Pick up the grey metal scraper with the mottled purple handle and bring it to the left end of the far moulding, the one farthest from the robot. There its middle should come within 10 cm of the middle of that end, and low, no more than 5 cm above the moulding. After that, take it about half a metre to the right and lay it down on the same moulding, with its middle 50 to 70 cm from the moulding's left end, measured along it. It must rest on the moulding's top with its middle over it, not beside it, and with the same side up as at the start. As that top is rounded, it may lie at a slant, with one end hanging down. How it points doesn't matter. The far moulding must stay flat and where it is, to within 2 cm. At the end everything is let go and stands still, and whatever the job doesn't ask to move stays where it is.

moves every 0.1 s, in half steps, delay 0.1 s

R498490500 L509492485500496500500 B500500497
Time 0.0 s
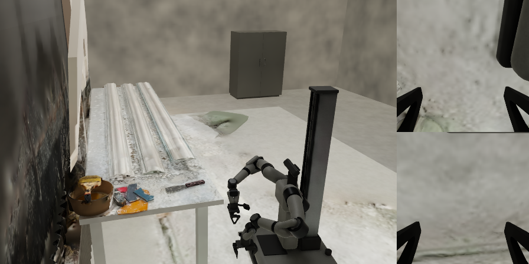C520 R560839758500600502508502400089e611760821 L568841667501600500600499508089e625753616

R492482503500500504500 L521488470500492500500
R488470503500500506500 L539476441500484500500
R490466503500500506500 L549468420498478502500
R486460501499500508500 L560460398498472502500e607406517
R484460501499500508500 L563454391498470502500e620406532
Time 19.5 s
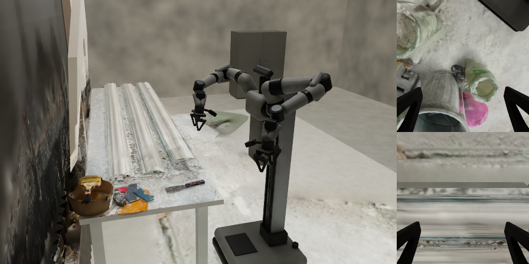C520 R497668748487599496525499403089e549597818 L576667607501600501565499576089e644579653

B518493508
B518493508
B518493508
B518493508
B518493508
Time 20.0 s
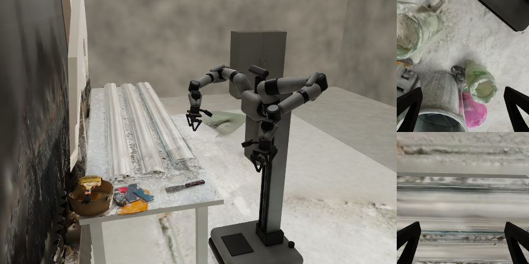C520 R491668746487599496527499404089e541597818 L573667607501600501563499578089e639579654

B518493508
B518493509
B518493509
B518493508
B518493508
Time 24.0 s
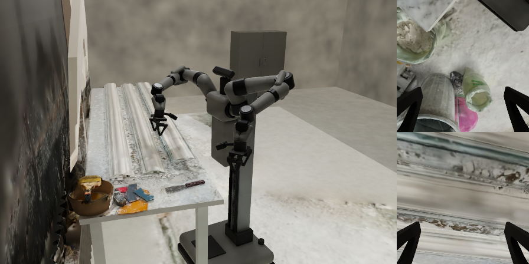C520 R440668726488599493543499410089e478597805 L545667603501600501549499587089e602579661

hold
hold
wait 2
R509500482
R520502465
R541504431
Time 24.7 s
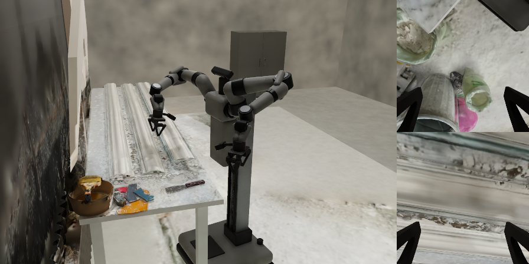C520 R438668725486599494543500410089e474598804 L544667603501600501548499588089e601579661

R559508409499498502500
R572510386496496503492
R573508380496496503492e440534428
R577510377496496503491e438530409
R568502375496496507500
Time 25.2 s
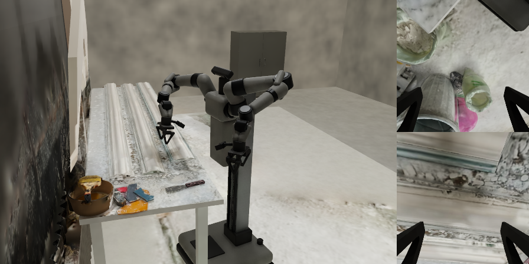C520 R454673701487599493543499410080e463607792 L544667603501600501548499588089e601579661

R562500375496498507494
R569508378500498504500e458520370
R574512378498496504493e472504359
R567502375496496507495
R571502375496496507494
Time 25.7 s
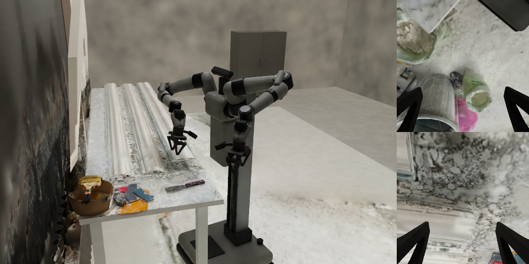C520 R470676671483598491542499409069e452614763 L544667603501600501548499588089e601579661

R576510379e515498353
R577510380498498504493e530484354
R574506378497498505495
R574514383496496504494
R569528392e563496382
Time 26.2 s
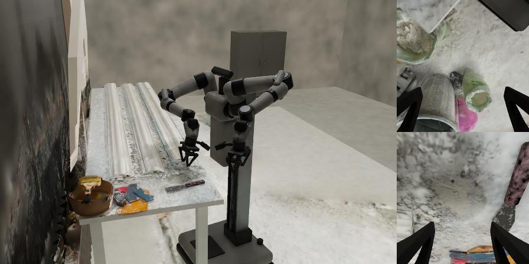C520 R485679641478597490542500409058e457616730 L544667603501600501548499588089e601579661

R547542418e558494410
R527548437
R513540464
R504538484
R502520496
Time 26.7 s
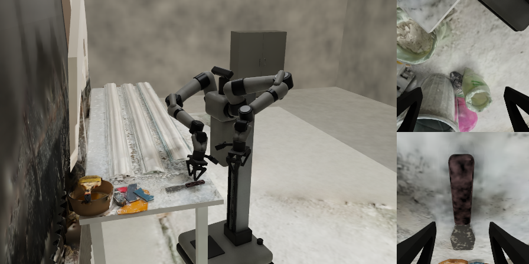C520 R493690625477597489542500409056e467618712 L544667603501600501548499588089e601579661

R500506496e505492494
R504498497e504488496
hold
hold
hold
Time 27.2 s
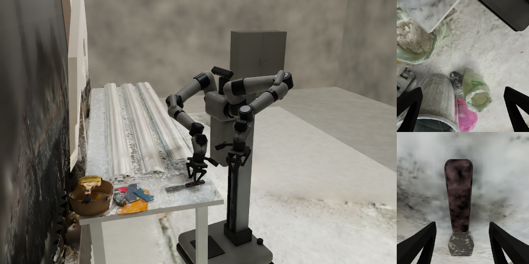C520 R493692624477597489543500410056e468619711 L544667603501600501548499588089e601579661

hold
hold
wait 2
R496514503501500503491
R494530504500500504491
R494532504
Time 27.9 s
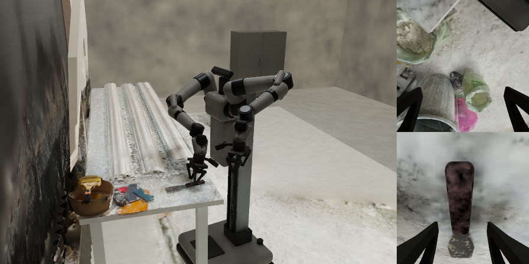C520 R493694625476597489544501410049e468619711 L544667603501600501548499588089e601579661

R496522498
R499510497498502499460
R501502498498500499460
R502498496498500499469
R501498498500500500478
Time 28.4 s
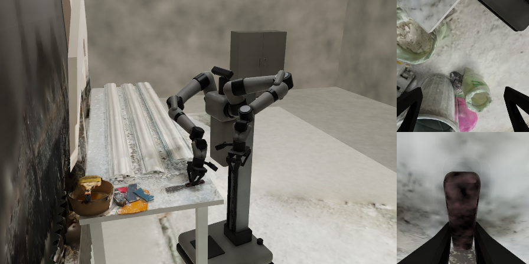C520 R492698625475596489543501410024e469620710 L544667603501600501548499588089e601579661

R501498498500500500478
R501498498500500500478
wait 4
R496480503
R492460503
R465434512500504500490
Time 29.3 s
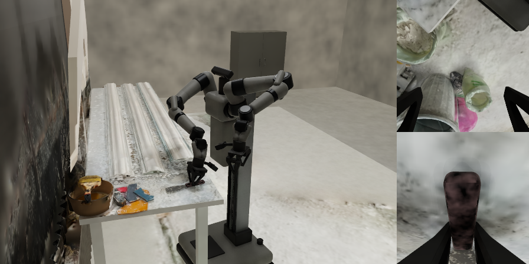C520 R492697625476596489543501410024e468620711 L544667603501600501548499588089e601579661

R443416516500506500490
R401442529501510503490
R373472540501512503490
R361490545502514501490
R363490541500514500490e472476555
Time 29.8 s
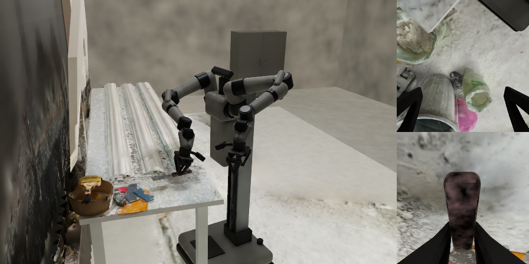C520 R472686631475597492537502407024e461614721 L544667603501600501548499588089e601579661

R369488535497514501490e479478546
R366488536497514501490
R363490537497514501490
R364492540500514500490
R375494536500512500490
